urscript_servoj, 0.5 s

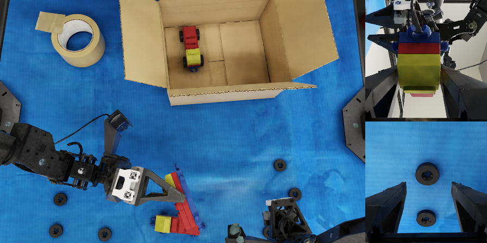R joints 39 12 24 1 54 31, -231 -190 43, -1 -1 -100, 99 13 -1, 42. L joints -22 14 47 -12 -62 -85, -150 14 156, -21 -98 0, 0 0 100, 31. Camera -135 11 681, 21 -2 -98, 1 -100 2
servoj([0.6826, 0.2116, 0.4138, 0.0166, 0.9416, 0.5472]) # right
rq_move(64) # right
servoj([-0.3877, 0.2515, 0.8241, -0.2058, -1.0853, -1.4788]) # left
rq_move(116) # left

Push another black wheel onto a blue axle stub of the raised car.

servoj([0.6905, 0.2523, 0.4181, 0.0049, 0.9271, 0.5620]) # right
rq_move(59) # right
servoj([-0.3884, 0.2497, 0.8400, -0.2051, -1.0888, -1.4794]) # left
rq_move(166) # left
